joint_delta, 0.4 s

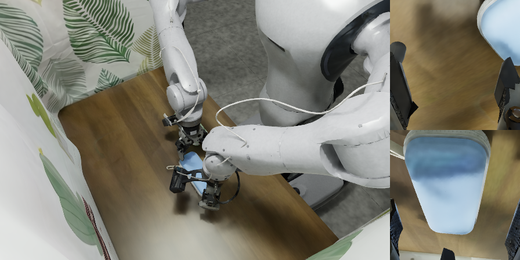R joints -5 -68 -18 -93 154 12 -55, 368 5 75, 7 23 -97, -100 -4 -9, 87. L joints -18 -64 47 -96 -22 21 -38, 399 166 83, 11 2 -99, -61 -78 -9, 64. Camera 587 410 873, -28 -50 -82, -87 50 -1

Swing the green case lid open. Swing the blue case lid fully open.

R515585447321395360456470 L490476513437571542535493
